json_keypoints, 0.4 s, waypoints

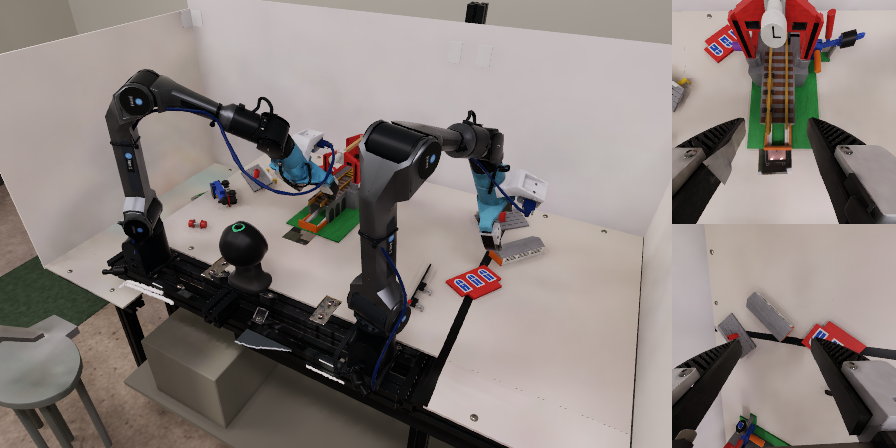R 354 -408 258, 40 -23 -89, -92 -9 -39, 93. L 299 26 247, 58 -4 -81, -4 -100 2, 79. Camera -543 -509 840, 71 40 -57, 49 -87 0
{"right": {"points": [306.2, -380.7, 364.3, 405.8, -402.8, 279.5, 301.9, -413.5, 235.8]}, "left": {"points": [229.9, 30.9, 344.4, 297.5, -23.1, 247.7, 301.5, 75.8, 245.8]}}

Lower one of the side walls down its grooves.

{"right": {"points": [273.1, -412.5, 332.9, 337.7, -444.4, 221.3, 233.2, -402.2, 206.7]}, "left": {"points": [229.9, 30.9, 344.4, 297.6, -23.7, 247.7, 301.6, 76.5, 246.0]}}
